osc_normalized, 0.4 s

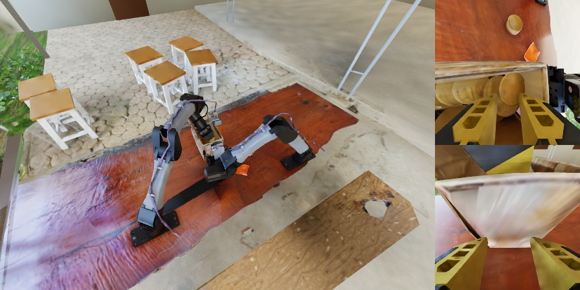R 205 19 65, 93 -7 -37, -7 -100 1, 61. L 267 6 116, -44 -37 -82, -90 13 42, 29. Camera -278 237 806, 56 -27 -79, -44 -90 0

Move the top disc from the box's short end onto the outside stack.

[0.000, 0.000, 0.000, 0.000, 0.000, 0.000, -0.32, 0.002, 0.002, 0.019, 0.002, 0.004, 0.000, 0.37]
